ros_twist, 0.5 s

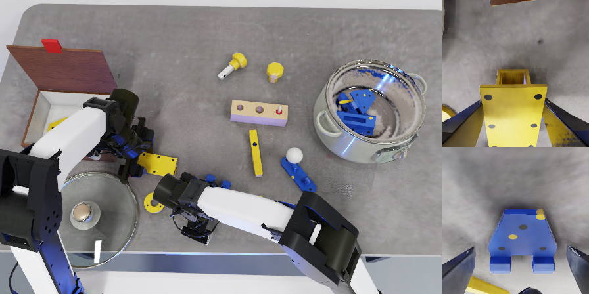R 276 13 15, 46 -20 -86, 38 92 -1, 84. L 342 183 27, -4 -26 -97, 98 -17 0, 52. Camera 2 1 882, 41 0 -91, 1 -100 1

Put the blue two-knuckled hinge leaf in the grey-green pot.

right_twist: {linear: {x: 0.004, y: 0.001, z: -0.002}, angular: {x: 0.01, y: -0.01, z: 0.00}}
right_gripper: {position: 0.043}
left_twist: {linear: {x: 0.000, y: 0.000, z: 0.000}, angular: {x: 0.00, y: 0.00, z: 0.00}}
left_gripper: {position: 0.011}
